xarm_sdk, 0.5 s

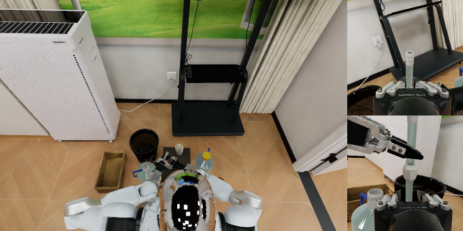R 488 107 312, 49 86 -17, 87 -48 10, 39. L 475 79 402, 92 -28 -29, -35 -91 -24, 15. Camera -104 36 1549, 63 0 -78, 4 -100 2
right.set_servo_cartesian([488.3, 107.1, 312.0, 149.5, -78.6, 91.3])
right.set_gripper_position(322)
left.set_servo_cartesian([474.9, 79.2, 402.1, -140.7, -68.1, -58.5])
left.set_gripper_position(123)

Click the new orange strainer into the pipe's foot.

right.set_servo_cartesian([465.9, 56.6, 291.2, 177.1, -66.2, 56.3])
right.set_gripper_position(331)
left.set_servo_cartesian([477.3, 79.7, 405.6, -140.8, -68.3, -58.2])
left.set_gripper_position(0)
